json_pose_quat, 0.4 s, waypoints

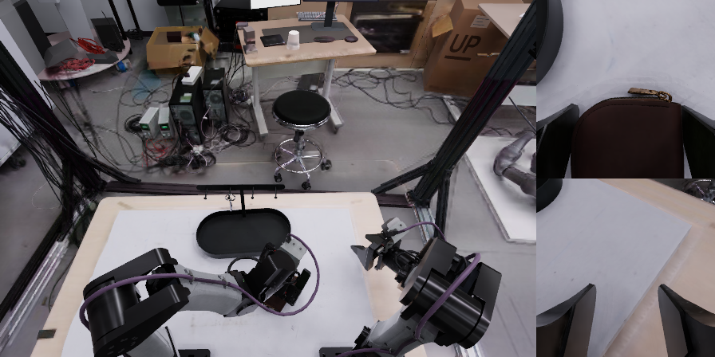R 293 -283 61, 80 57 -20, 58 -82 -1, 55. L 214 -59 19, 58 -49 -65, -64 -77 0, 86. Camera -92 -13 809, 65 0 -76, -1 -100 -1
{"right": {"position": [0.293, -0.283, 0.061], "rotation": [0.195, -0.739, -0.232, -0.602], "gripper": 0.055}, "left": {"position": [0.214, -0.059, 0.019], "rotation": [0.142, 0.854, -0.309, 0.393], "gripper": 0.086}}

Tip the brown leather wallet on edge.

{"right": {"position": [0.293, -0.283, 0.060], "rotation": [0.196, -0.739, -0.232, -0.601], "gripper": 0.056}, "left": {"position": [0.220, -0.062, 0.025], "rotation": [0.121, 0.875, -0.313, 0.347], "gripper": 0.087}}
